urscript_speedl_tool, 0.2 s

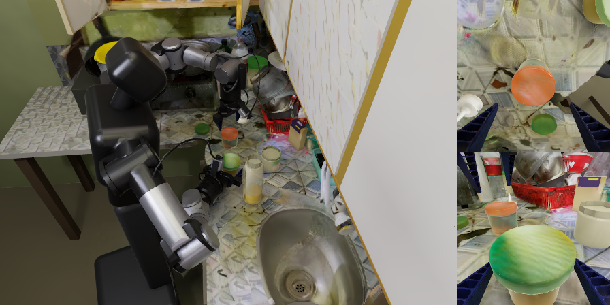R 0 939 894, 43 12 89, 90 0 -44, 103. L -3 863 1079, 1 100 0, -73 0 -69, 102. Camera 986, 0 69 72, 100 1 0

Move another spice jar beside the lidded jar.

speedl(in_tool([0.001, -0.004, 0.004, 0.00, 0.00, 0.00]), a=5) # right
rq_move(103) # right
speedl(in_tool([0.000, 0.000, 0.000, 0.00, 0.00, 0.00]), a=5) # left
rq_move(0) # left
